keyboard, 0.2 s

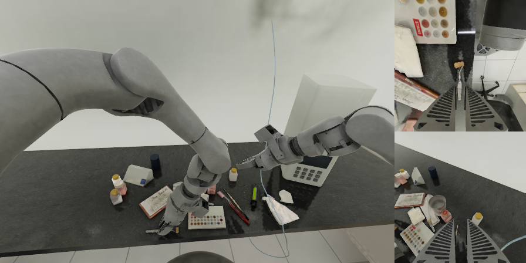R 189 448 501, -42 75 51, 77 0 63, 25. L -130 624 338, -47 88 -1, 3 0 -100, 20. Base. Camera 650, 0 50 86, 100 -1 0

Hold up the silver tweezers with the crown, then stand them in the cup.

L> d2 f1 w1
